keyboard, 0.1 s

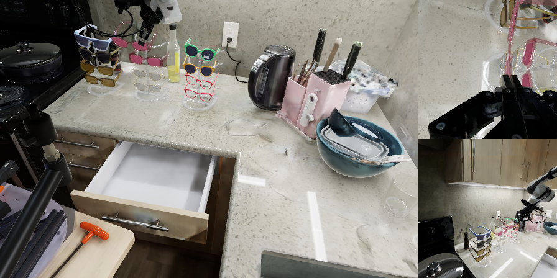R -213 327 931, -41 83 36, 10 -35 93, 5. Camera 613, 3 63 78, 100 -5 0

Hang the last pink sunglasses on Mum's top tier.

> d2 w11 x4
